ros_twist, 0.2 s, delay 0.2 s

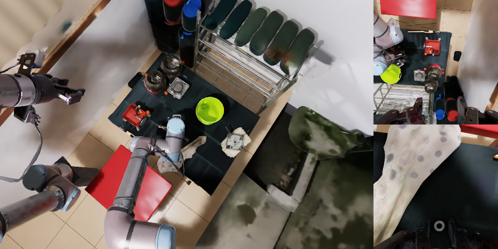R 619 12 12, 0 0 -100, -31 95 0, 34. L 439 270 612, 45 12 -88, -26 97 0, 60. Camera 508 -178 1299, 15 16 -98, 72 -69 0

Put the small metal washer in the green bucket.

right_twist: {linear: {x: -0.001, y: 0.007, z: 0.005}, angular: {x: 0.02, y: 0.00, z: 0.00}}
right_gripper: {position: 0.000}
left_twist: {linear: {x: 0.000, y: 0.000, z: 0.000}, angular: {x: 0.00, y: 0.00, z: 0.00}}
left_gripper: {position: 0.060}
